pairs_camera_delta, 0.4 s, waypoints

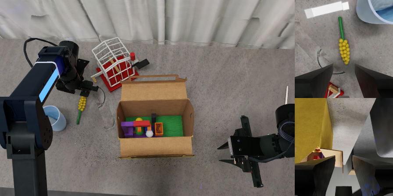R 203 151 618, -69 30 66, 3 92 -38, 29. L -257 -17 872, -2 40 92, -97 -24 8, 42. Camera 873, -2 -39 -92

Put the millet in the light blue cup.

R: rotation rx=+0.0 ry=+0.0 rz=-0.1 | L: position x=+0 y=+11 z=+62 rotation rx=+4.7 ry=-0.3 rz=-9.3 grip=+1
